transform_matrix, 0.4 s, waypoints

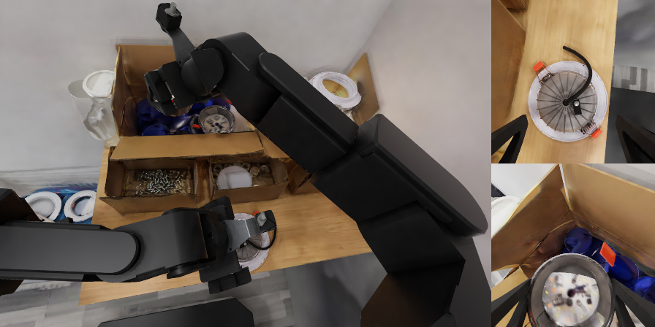R 569 -93 191, 40 56 -73, 65 -73 -20, 80. L 308 -196 65, 8 -50 -86, -99 -15 -1, 93. Camera 237 -144 503, 47 -19 -86, -14 -98 14
right matrix: 0.644 0.651 0.403 0.569 0.391 -0.732 0.558 -0.093 0.658 -0.201 -0.726 0.191; gripper: 0.080
left matrix: 0.120 -0.989 0.085 0.308 -0.852 -0.146 -0.503 -0.196 0.510 -0.012 -0.860 0.065; gripper: 0.093

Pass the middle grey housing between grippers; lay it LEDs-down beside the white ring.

right matrix: 0.733 0.651 0.197 0.476 0.206 -0.488 0.848 -0.077 0.648 -0.581 -0.492 0.238; gripper: 0.039
left matrix: -0.016 -0.982 0.187 0.264 -0.537 -0.150 -0.830 -0.090 0.844 -0.114 -0.525 0.120; gripper: 0.098
